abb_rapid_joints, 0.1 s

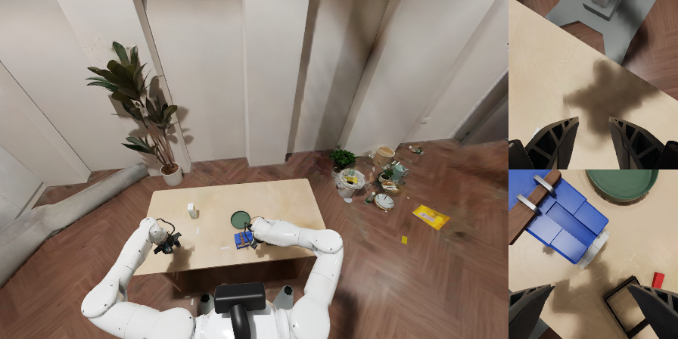R joints -2 -53 -19 -97 104 56 -26, 452 -94 91, 24 6 -97, 76 -64 15, 79. L joints 15 -19 -3 -83 8 -45 -70, 416 372 125, 2 -17 -99, -55 82 -15, 30. Camera -78 -30 1257, 68 -5 -73, -7 -100 0
T_ROB_R: MoveAbsJ [-2.3,-53.5,-19.4,-96.7,103.6,56.3,-26.5], vmax, fine, tool0;
T_ROB_R: g_MoveTo 78.8;
T_ROB_L: MoveAbsJ [14.8,-18.8,-3.4,-83.1,7.9,-45.5,-69.9], vmax, fine, tool0;
T_ROB_L: g_MoveTo 30.4;

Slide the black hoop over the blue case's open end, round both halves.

T_ROB_R: MoveAbsJ [3.9,-56.1,-29.0,-90.7,86.7,55.5,-2.5], vmax, fine, tool0;
T_ROB_R: g_MoveTo 79.0;
T_ROB_L: g_MoveTo 30.1;
